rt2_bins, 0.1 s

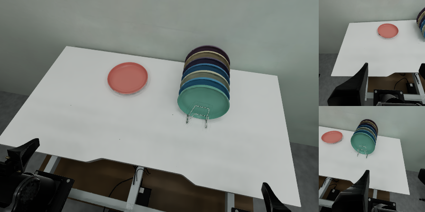R 84 -280 321, 81 6 -59, 14 -99 9, 100. L 89 306 307, 79 1 -61, -2 -100 -6, 100. Camera 22 -36 661, 50 9 -86, 17 -99 0

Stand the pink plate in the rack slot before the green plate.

0 128 128 128 128 128 128 0 137 126 124 124 131 130 21
